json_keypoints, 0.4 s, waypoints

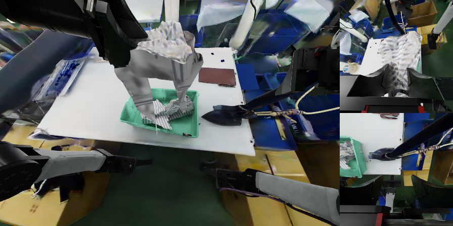R 280 -345 294, 44 0 -90, 3 -100 2, 87. L 275 80 420, 20 -92 -34, -96 -12 -24, 43. Camera 52 -8 567, 41 10 -91, 12 -99 -6
{"right": {"points": [226.8, -344.7, 401.8, 278.8, -291.6, 293.4, 281.6, -398.6, 295.2]}, "left": {"points": [250.3, 189.8, 460.6, 244.2, 75.6, 412.4, 305.0, 83.5, 427.5]}}

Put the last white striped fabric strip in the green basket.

{"right": {"points": [226.6, -344.7, 401.9, 278.6, -291.6, 293.6, 281.4, -398.6, 295.4]}, "left": {"points": [243.5, 139.3, 448.4, 253.4, 27.4, 404.4, 276.6, 29.7, 410.6]}}
